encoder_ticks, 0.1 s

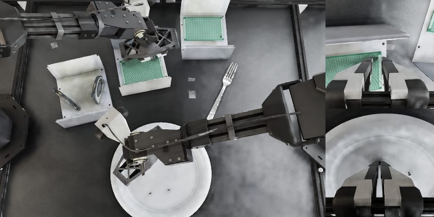R joints 8 40 -18 -1 67 51, -68 53 15, 1 0 -100, 74 -68 1, 3. L joints 26 28 6 5 43 -78, 230 23 22, 15 -20 -97, 18 -96 22, 13. Camera -161 11 788, 29 -1 -96, 0 -100 1
2136,2508,1845,2035,2814,2628,3,2343,2370,2112,2100,2535,1160,13

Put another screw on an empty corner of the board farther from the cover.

2134,2500,1846,2035,2821,2627,0,2343,2370,2112,2100,2535,1160,18
